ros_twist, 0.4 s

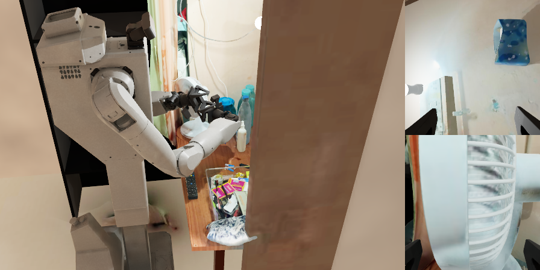R 413 350 200, -52 85 -8, 85 53 0, 89. L 395 65 419, 77 -56 30, 41 8 -91, 67. Camera 144 -1528 1330, 11 82 -56, 99 -13 0

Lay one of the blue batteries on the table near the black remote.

right_twist: {linear: {x: -0.017, y: 0.030, z: 0.004}, angular: {x: 0.00, y: 0.00, z: 0.00}}
right_gripper: {position: 0.090}
left_twist: {linear: {x: 0.000, y: 0.000, z: 0.000}, angular: {x: 0.00, y: 0.00, z: 0.00}}
left_gripper: {position: 0.067}
